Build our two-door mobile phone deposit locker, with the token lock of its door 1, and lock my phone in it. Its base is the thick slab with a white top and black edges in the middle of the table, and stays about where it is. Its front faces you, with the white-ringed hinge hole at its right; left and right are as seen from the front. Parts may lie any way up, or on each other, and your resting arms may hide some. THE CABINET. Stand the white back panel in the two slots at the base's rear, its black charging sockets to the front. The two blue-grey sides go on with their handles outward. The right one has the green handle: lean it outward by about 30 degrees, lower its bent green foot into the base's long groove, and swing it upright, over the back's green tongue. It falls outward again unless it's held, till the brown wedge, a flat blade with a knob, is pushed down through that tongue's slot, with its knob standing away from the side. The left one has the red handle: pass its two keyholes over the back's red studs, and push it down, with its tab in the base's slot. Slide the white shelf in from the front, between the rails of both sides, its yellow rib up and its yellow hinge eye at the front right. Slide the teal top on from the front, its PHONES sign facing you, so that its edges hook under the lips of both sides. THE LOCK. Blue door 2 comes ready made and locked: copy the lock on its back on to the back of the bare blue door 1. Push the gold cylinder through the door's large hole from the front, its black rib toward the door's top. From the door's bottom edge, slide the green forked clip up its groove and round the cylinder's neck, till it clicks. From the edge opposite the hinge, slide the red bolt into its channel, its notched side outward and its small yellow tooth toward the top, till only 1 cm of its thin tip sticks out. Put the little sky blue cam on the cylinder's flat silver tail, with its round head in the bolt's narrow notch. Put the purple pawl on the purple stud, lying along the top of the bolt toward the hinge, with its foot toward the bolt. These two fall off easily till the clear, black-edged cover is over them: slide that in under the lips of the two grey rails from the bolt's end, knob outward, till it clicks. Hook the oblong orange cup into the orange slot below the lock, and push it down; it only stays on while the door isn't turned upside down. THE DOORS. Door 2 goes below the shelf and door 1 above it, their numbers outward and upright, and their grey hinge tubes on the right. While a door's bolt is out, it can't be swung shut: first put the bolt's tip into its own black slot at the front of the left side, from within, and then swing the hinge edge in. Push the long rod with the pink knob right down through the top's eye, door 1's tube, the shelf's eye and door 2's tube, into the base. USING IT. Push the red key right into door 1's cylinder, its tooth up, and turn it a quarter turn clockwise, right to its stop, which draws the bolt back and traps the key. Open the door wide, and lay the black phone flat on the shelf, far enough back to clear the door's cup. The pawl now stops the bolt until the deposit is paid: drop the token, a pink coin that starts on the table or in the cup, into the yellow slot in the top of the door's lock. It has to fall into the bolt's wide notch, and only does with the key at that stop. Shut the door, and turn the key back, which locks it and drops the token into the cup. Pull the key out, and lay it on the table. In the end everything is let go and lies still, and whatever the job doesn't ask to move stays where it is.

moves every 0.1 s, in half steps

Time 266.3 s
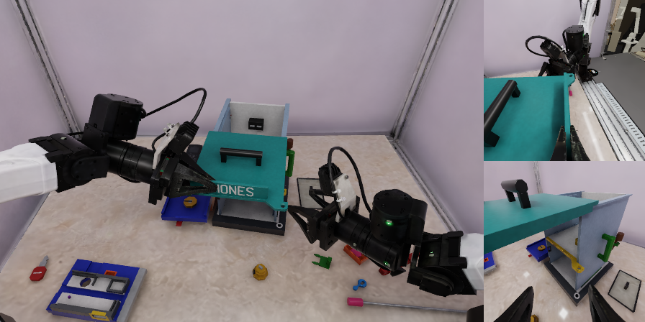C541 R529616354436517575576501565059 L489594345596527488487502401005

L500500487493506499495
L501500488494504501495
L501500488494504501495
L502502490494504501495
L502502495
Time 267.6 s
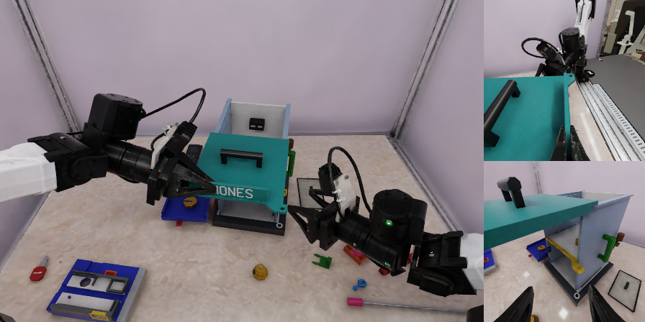C541 R529616354436517575576501565059 L488594344595526486485501401005

L501504502
L501504502
L501504502
L503506501
L504508500498500505496
L504508503498500505496
L503508507496500506496
L502510510
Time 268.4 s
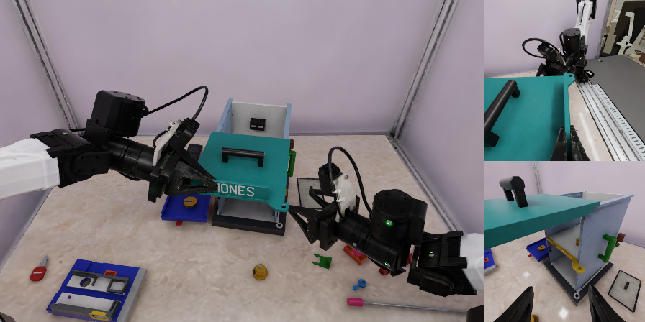C541 R529616354436517575576501565059 L489593344595527485485499401005

L501510513
L503512516
L504514518
L502514519
L501514522
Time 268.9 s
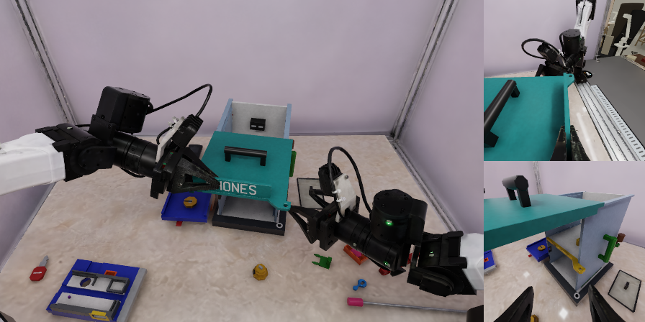C541 R529616354436517575576501565059 L490593345595527482483496402005

L500514520505496502496
L500516520505496502496
L500516520508494503496
L500516520508494503496
L502518519508494503496
L502516519508494503496
L502516519507494501496
L502516519507494501496
L502516519507494501496
L502516519508494503496
L502516519508494503496
L502516519507494501496
L502516519507494501496
L502516519508494503496
L502516519508494503496
L501516517507494501496
L503516512505494502496
L501516513505494502495
L501518511504494500495
L501518511504494500496
L501518511504492500496
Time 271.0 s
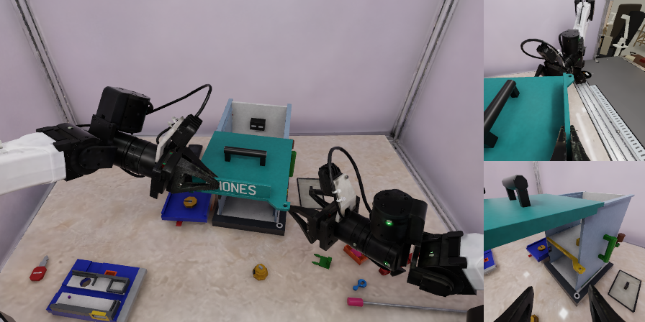C541 R529616354436517575576501565059 L490593345595527482482496402005

L501516515503492501495
L500514520503492501496
L499514522503492501495
L500514524504492503495
L500514524504492503495
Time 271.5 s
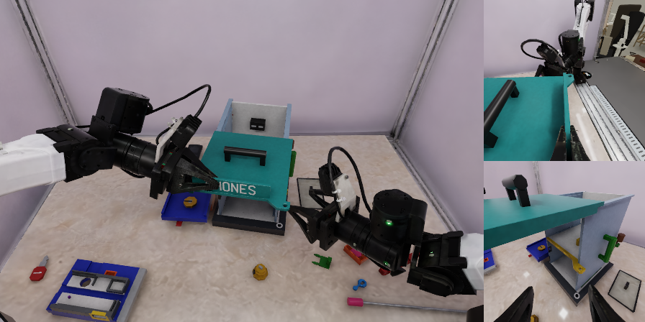C541 R529616354436517575576501565059 L490593345595526482482496402005

L502514523504490503496
L502514523504490503495
L500514524504490503495
L500514524504490503495
L502514523504490503495
L502514523504490503495
L502514523504490503495
L500514524504490503495
L502514523504490503495
L502514523504490503495
L500514524504490503495
L500514524504490503495
L500514524504490503495
L500514524504490503495
L502514523504490503495
L502514523504490503495
L501514517504492503495
L502512510504492503495
L501512506504492503495
L501512502504494503495
L499510498504494503495
L498510496503492501495
L496510495503492501495
L496510491502492504495
L495506489500494504495
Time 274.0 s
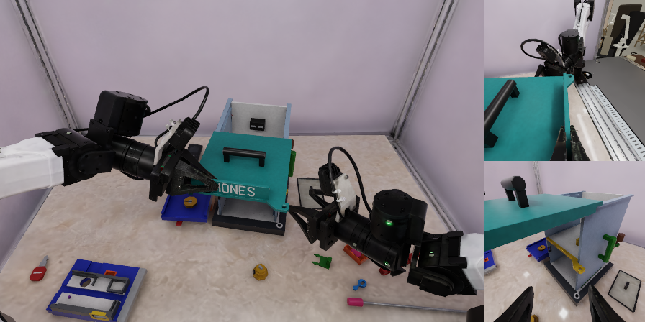C541 R529616354436517575576501565059 L489593345595525482482498402005

L497506488500494504495
L497508488500494504495
L497508488500494504495
L498506490500494504495
L498506492500494504495
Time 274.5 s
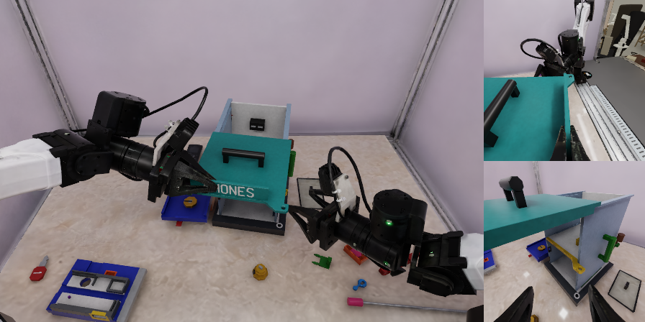C541 R529616354436517575576501565059 L489593344595526483483497402005

L498506492500494504495
L498506492500494504495
L497506495
L499506498
L501506502
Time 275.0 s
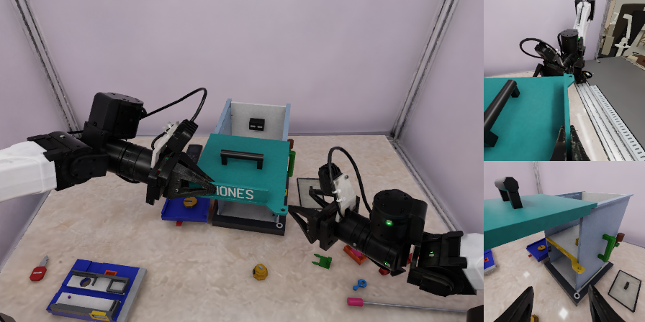C541 R529616354436517575576501565059 L489593343595526484484497401005

L502508504
L500508504
L500508504
L499506503
L499506503
L499506503
L498506501
L500506500
L499506507500498500495
L497504512498496501495
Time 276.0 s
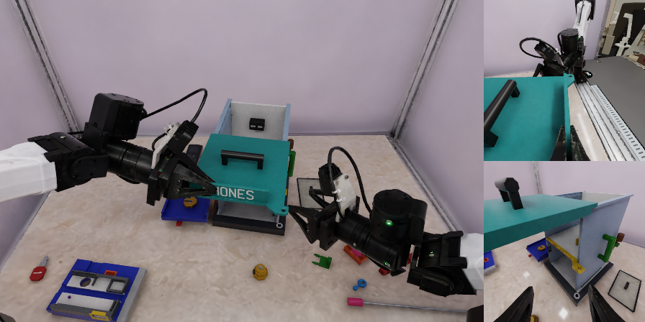C541 R529616354436517575576501565059 L489593343595526484484498401005

L497504517
L497504521498494501495
L498504525
L500504529
L502502532
L502502537
L501500539498494501495
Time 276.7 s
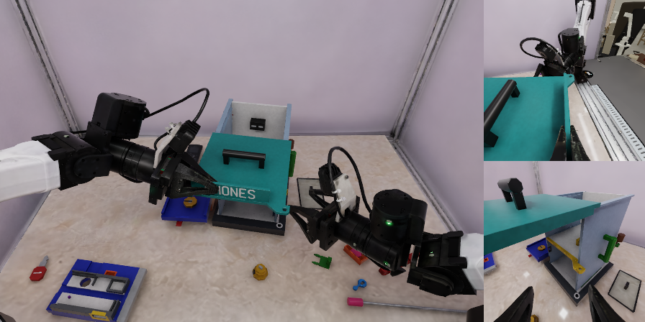C541 R529616354436517575576501565059 L490594344595526484484498401005

L499500540498494501495
L497502537497494499495
L496502533497494499495
L494502529498494501495
L494502529498494501495
L494502529498494501495
L496502529498494501495
L496500529498494501495
L496500529498494501495
L496502529498494501495
L496502529498494501495
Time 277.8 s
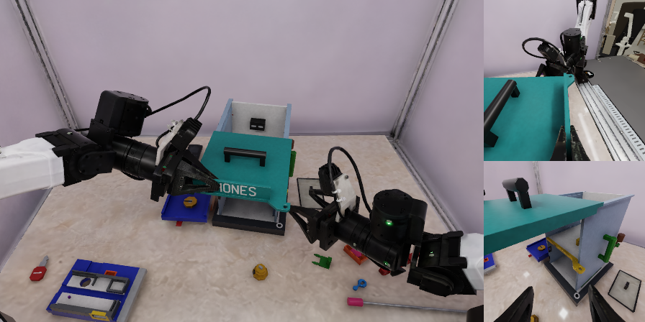C541 R529616354436517575576501565059 L490594345595526484484498401005

L496502529498494501495
L496502529498494501495
L496502529498494501495
L496502529498494501495
L496502529498494501495
L496500524498494501509
L498500519
L497500517498496501500
L499492516505496496509
L500486513508498494500
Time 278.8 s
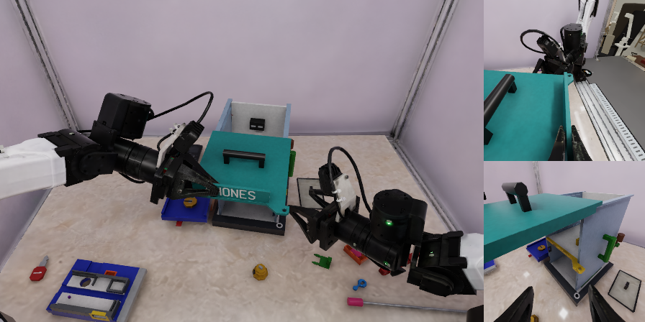C541 R529616354436517575576501565059 L489596345594529483485492402008

L499484512510498493500
L501476513514498491509
L502474514514498491500
L502472514515498491500
L503466516518500487500
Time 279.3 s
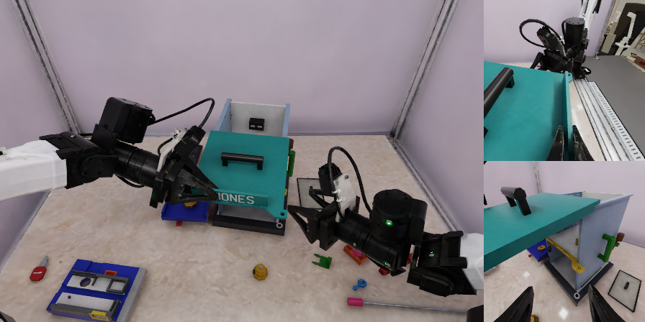C541 R529616354436517575576501565059 L489599344594531483486488402010

L502464523518500487500
L502466528518500487500
L504466527516500488500
L504466531516500488500
L505464535518500487500
L504464538518500487500
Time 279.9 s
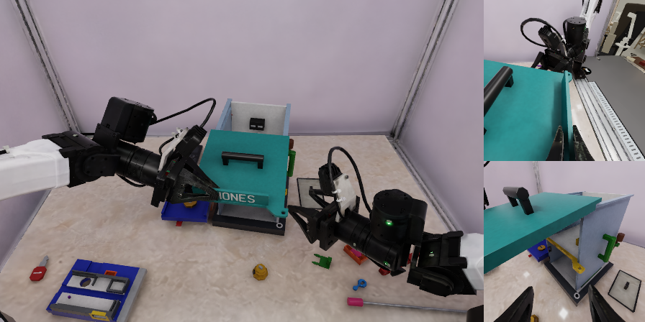C541 R529616354436517575576501565059 L489599345594531483486488402010

L504462538518500487509
L503462534518500487500
L501462530521500488500
L500460529523500487500
L500460529523500487500
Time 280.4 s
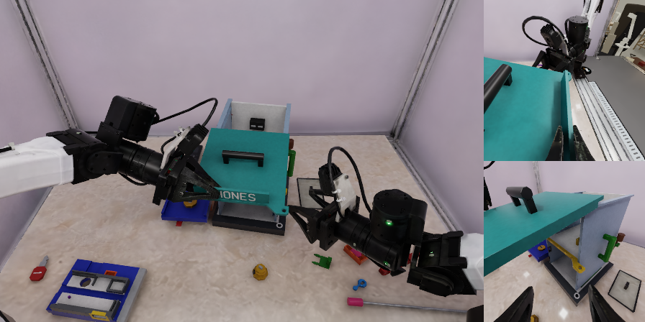C541 R529616354436517575576501565059 L490600346593531482486486402011

L500460529522500485500
L501458530522500485500
L502460528522500485500
L504464522523500487500
L506468513521500488500
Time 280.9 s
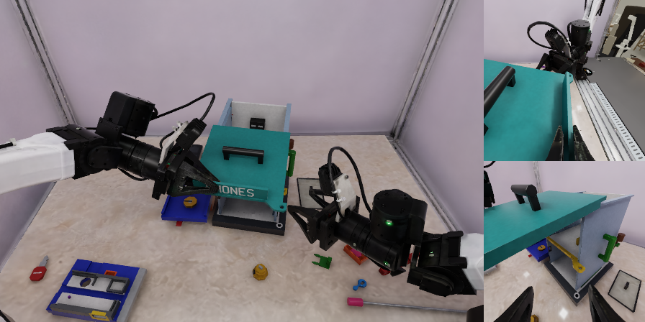C541 R529616354436517575576501565059 L489598349594530483486487402011

L505472511520500491500
L506474508518500492500
L503476507516500492500
L504482505513500494500
L502488504509500496500
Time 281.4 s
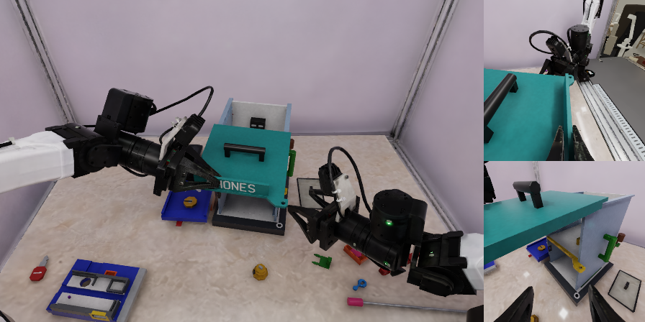C541 R529616354436517575576501565059 L490596350595527484485493401010

L501492502505498497500
L500494500
hold
hold
L498502496
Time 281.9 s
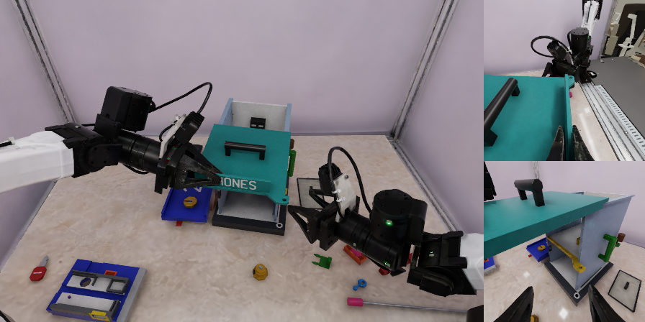C541 R529616354436517575576501565059 L490594350595526485485497401010

L498502496
L497504495
L497504495
L499504494
L499506494
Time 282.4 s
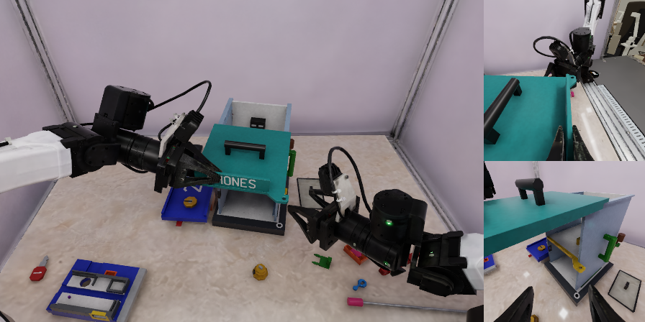C541 R529616354436517575576501565059 L490594351595527487487498401010

L499506494
L499506494
L499506494496502502504
L499506494
L500506496498502501504
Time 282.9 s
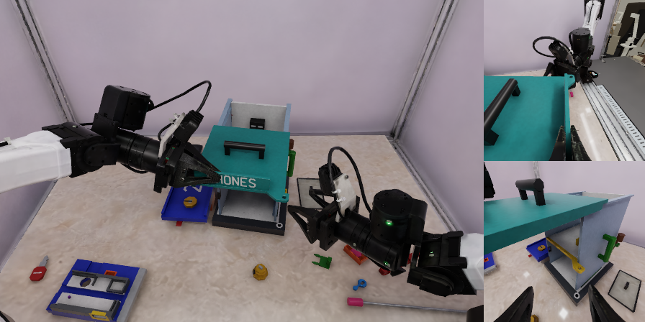C541 R529616354436517575576501565059 L490594350595527486487497401006

L501508497498502501504
L501506497
L501508497
L501508497
L501508497
L498506496
L500504496495502503500
L500504496495504503500
L500502496495504503500
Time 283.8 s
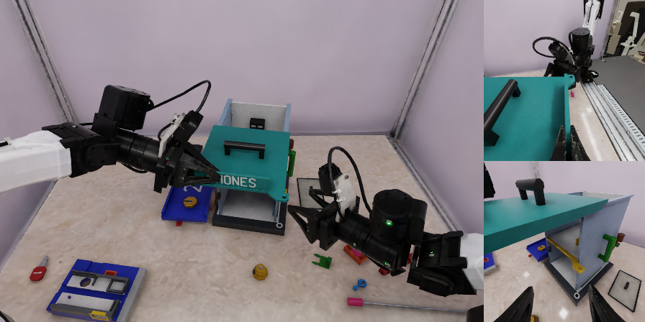C541 R529616354436517575576501565059 L490594350595527486486499401006

L499502494493504503500
L499500494493504503500
L499500494493504503500
L500500496493504503500
L500500496493504503500
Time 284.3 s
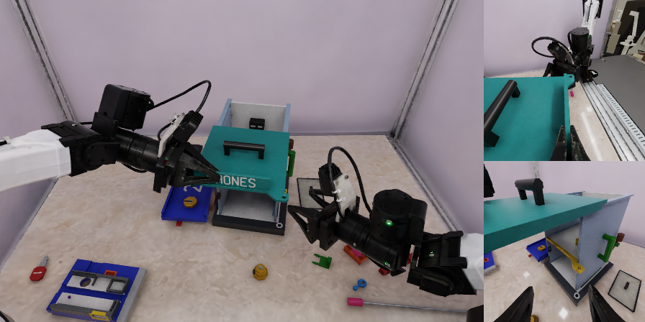C541 R529616354436517575576501565059 L490593350595527486486499401006

L500502496493504503500
L500502496493504503500
L500504496494502501500
L500504496494502501500
L500506496494502501500
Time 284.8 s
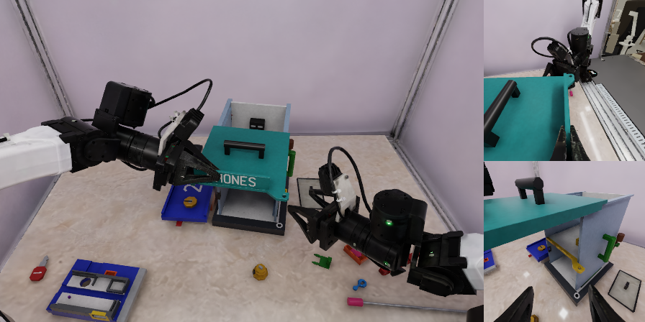C541 R529616354436517575576501565059 L490593350595528485485498401005

L500506496
L500506496
L500506496
L499506498
L499506498
L499506498
L501506497
L501506497
L499506498
L499504498
L499504498
hold
L500502500498500501509
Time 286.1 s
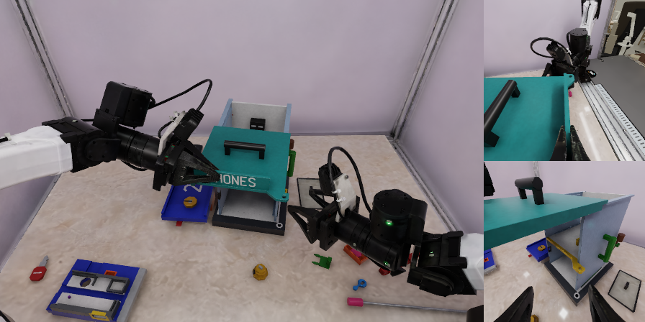C541 R529616354436517575576501565059 L490593350595527484484497401006

L501502502
L503500505
L502496510
L504494518508498498500
L505492524508498498500
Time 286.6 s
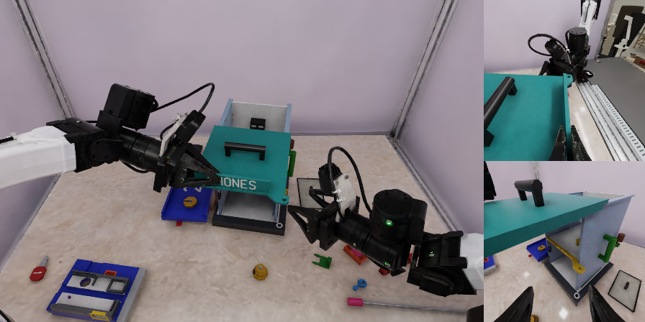C541 R529616354436517575576501565059 L490594350594527481483492402007

L504490531510496498509
L504492536511496499500
L504490538513494500500
L504488542517492499500
L505490544522490499500
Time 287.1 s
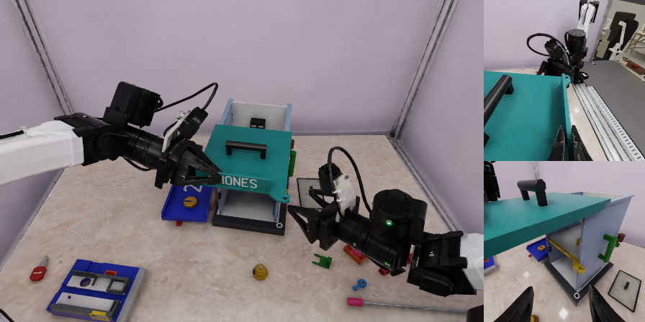C541 R529616354436517575576501565059 L490595351594526477480486403009

L504490547523490498500
L507490552524490500500
L506490550526488499500
L506492546528488498500
L505494540528488498500
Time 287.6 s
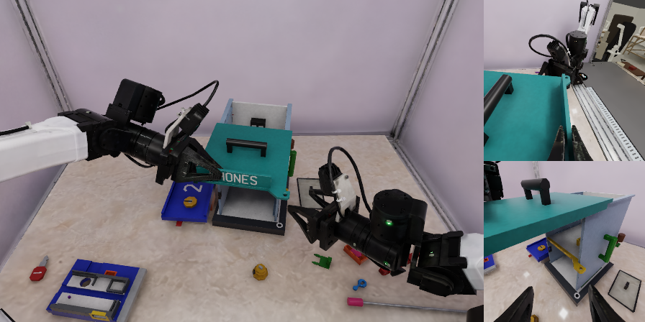C541 R529616354436517575576501565059 L491594352594525476479484404009

L505494540528488498500
L505494540529488500500
L505494540529488500500
L504492538528488498500
L504492536526490499500
L505492533523490498500
L504494531522488499500
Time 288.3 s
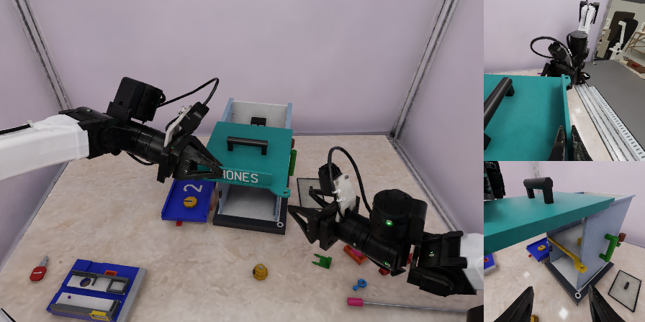C541 R529616354436517575576501565059 L491593354594526477479490403008

L502496528518490500500
L499500521510492502500
L496502511504494503500
L495502504
hold
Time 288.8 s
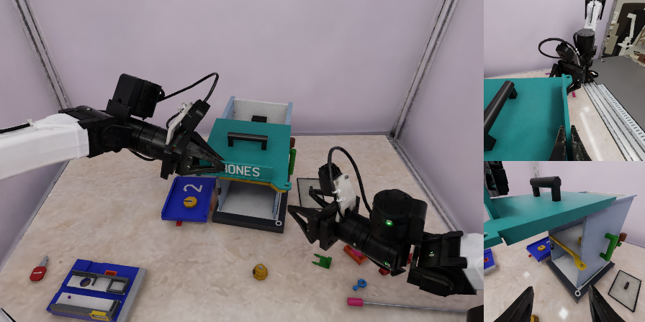C541 R529616354436517575576501565059 L492593357595527482483497402007

hold
hold
hold
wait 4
R511506519498506496470
R523512540497510493471
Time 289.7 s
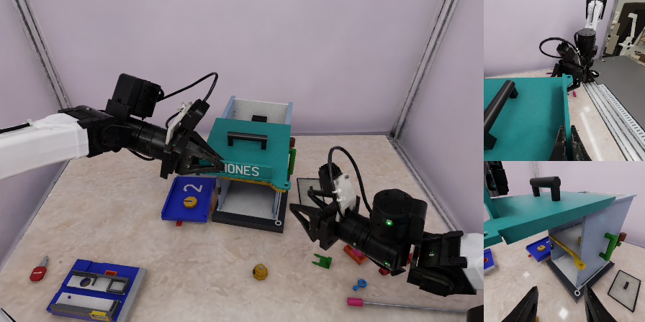C541 R530616355437517576577500564040 L491593357595527483483497401007

R534520563492514488481
R537526575491516486500
R527524567491512486500
R524526566492508488500
R522528567493506490500
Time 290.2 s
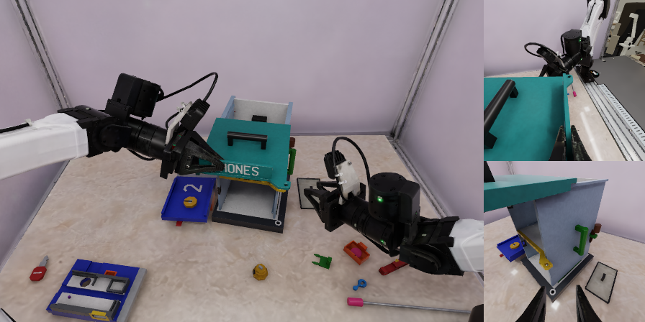C541 R538621369448526582584499554030 L491593357595528483484496401007

R522526571493508490500
R511528576497504495500
R498522576
R492520572505496502500
R488500550509496505500
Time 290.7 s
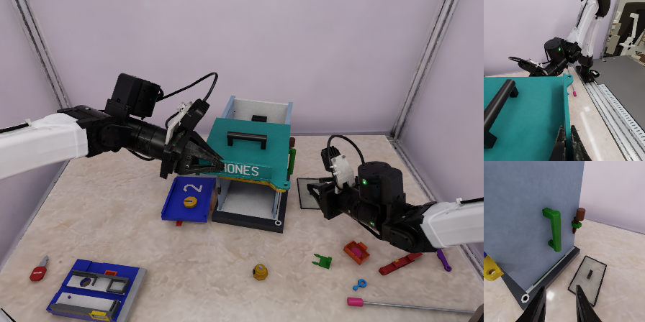C541 R543632382455535582587497549030 L491593357595528484484496401007

R472482540513492509500
R464472537517490512500
R461478540517490512500
R469484537515492508500
R477482526512494507500
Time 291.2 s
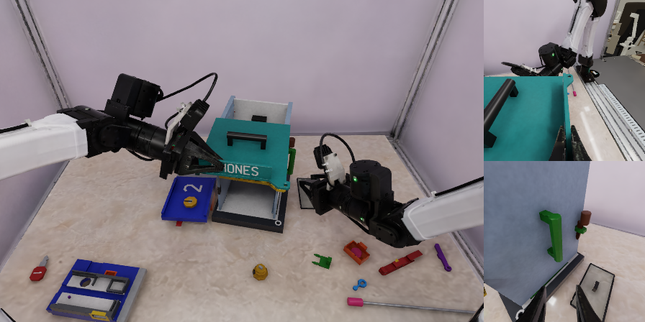C541 R539634387451531582586499552030 L491593357595528484484496401007

R478474524512494507500
R481474525511496506500
R481480526511496504500
R481486526508498503500
R482488524507498501500
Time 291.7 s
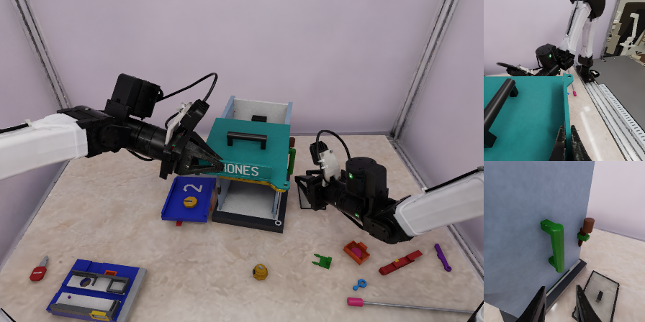C541 R537633390450528582585500553030 L491593357595528484484496401007

R485488520507498501500
R488486517507498501500
R490486511505498502500
R492486511505498502500
R493486510505498502500
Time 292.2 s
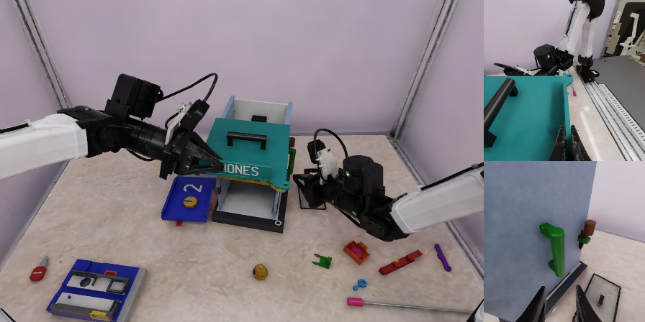C541 R536633392449527582585499553030 L491593357595528484484496401007

R493488510505498502500
R494488507
R495492504
R496496502
R498498501
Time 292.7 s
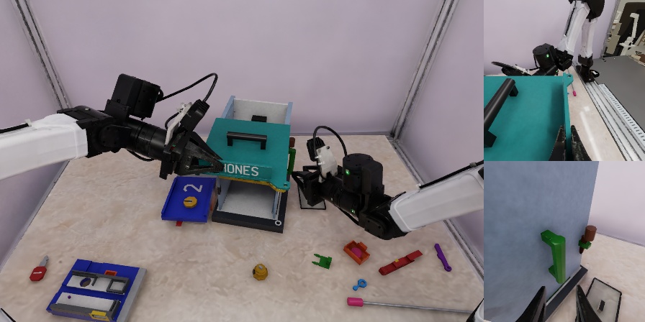C541 R535631393449525582585499553030 L491593357595528484484496401007

hold
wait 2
R493502510
R486506518
R486506518
R488508517
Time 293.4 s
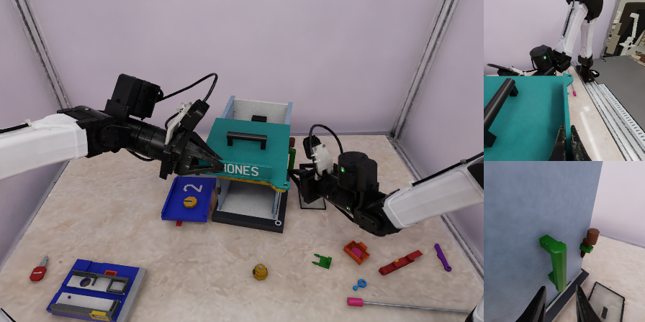C541 R533632395449525582585499553030 L491593357595528484484496401007

R491506513
R489504514
R489504514
R491506513
R491506513
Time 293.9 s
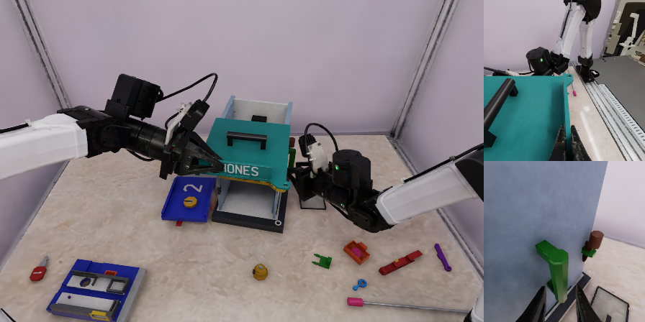C541 R531633398449525582585499553030 L491593357595528484484496401007

R493504510
R496502506
hold
hold
hold
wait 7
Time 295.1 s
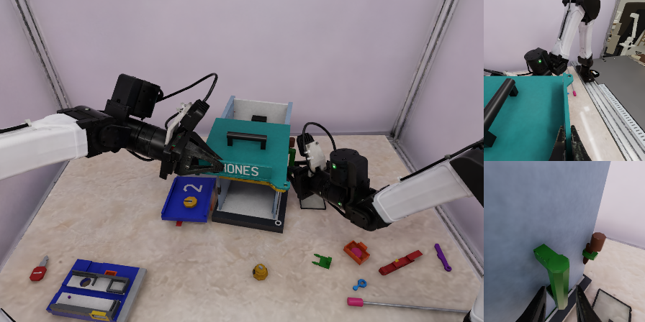C541 R531633399448525582585499553030 L491593357595528484484496401007

R500502500500498500469
R500502500500498500469
R500502500500500500484
R500502500500500500487 L503498496
R500502500500500500487 L504498494
